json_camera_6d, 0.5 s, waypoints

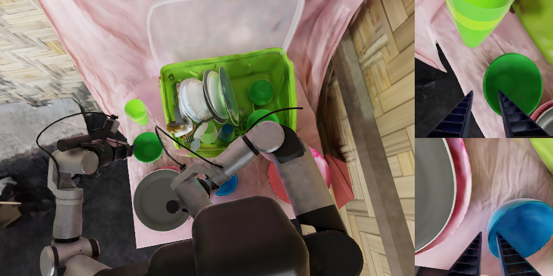R 14 194 1013, 15 11 98, 72 -69 -4, 25. L -291 25 1032, 34 -20 92, 93 23 -29, 42. Camera 1076, 0 -25 -97
{"right": {"position": [0.014, 0.194, 1.013], "rotation": [-0.676, -0.714, 0.182, 0.721, -0.692, -0.038], "gripper": 0.025}, "left": {"position": [-0.291, 0.025, 1.032], "rotation": [0.153, -0.953, -0.260, 0.929, 0.228, -0.290], "gripper": 0.042}}

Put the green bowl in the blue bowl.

{"right": {"position": [0.014, 0.194, 1.014], "rotation": [-0.676, -0.714, 0.182, 0.721, -0.692, -0.039], "gripper": 0.026}, "left": {"position": [-0.283, 0.020, 1.056], "rotation": [0.153, -0.954, -0.260, 0.930, 0.227, -0.289], "gripper": 0.040}}
